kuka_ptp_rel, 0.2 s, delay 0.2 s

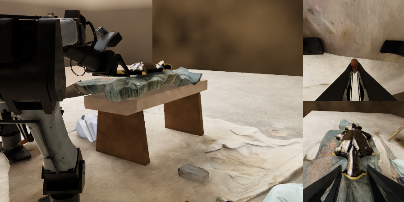R joints 53 58 63 -43 44 23, 258 -88 306, 89 3 -45, 8 -99 9, 57. L joints -83 68 54 -67 6 -89, 7 26 127, -9 -16 -98, 10 -98 15, 13. Camera -189 -745 415, 64 73 -24, 75 -66 0

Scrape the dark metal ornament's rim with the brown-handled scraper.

R: PTP_REL {A1 -6.95, A2 -1.94, A3 -0.65, A4 0.66, A5 -10.40, A6 -6.19}
R: GRIP(16.3)
L: PTP_REL {A1 -0.62, A2 -1.30, A3 4.43, A4 -2.99, A5 -3.03, A6 2.18}
L: GRIP(0.0)
